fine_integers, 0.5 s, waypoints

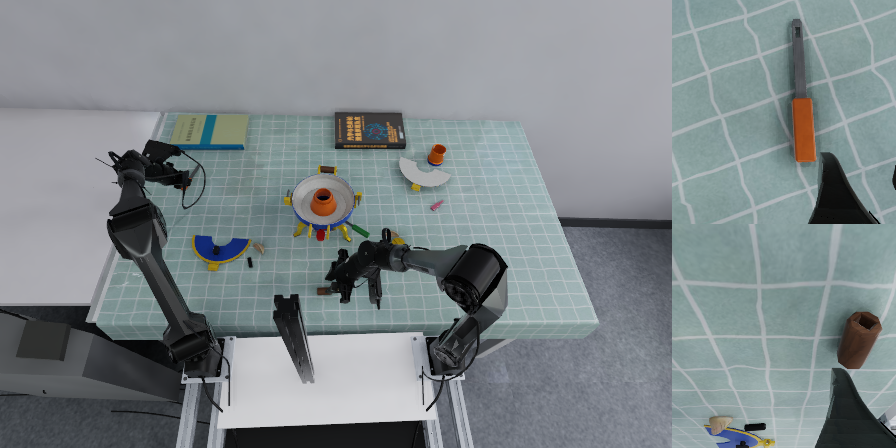R 172 -11 55, -1 50 -87, -100 -3 0, 30. L 515 462 72, 45 -16 -88, -33 -94 0, 34. Camera -194 -8 968, 52 -2 -85, -1 -100 2
17205,-1131,5503,-19587,19030,5209,3015,51489,46176,7232,29182,-5005,7452,3427

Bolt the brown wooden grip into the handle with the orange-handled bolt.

17188,-1140,5479,-19598,19031,5217,3086,51172,48604,6406,29392,-4586,7582,3380
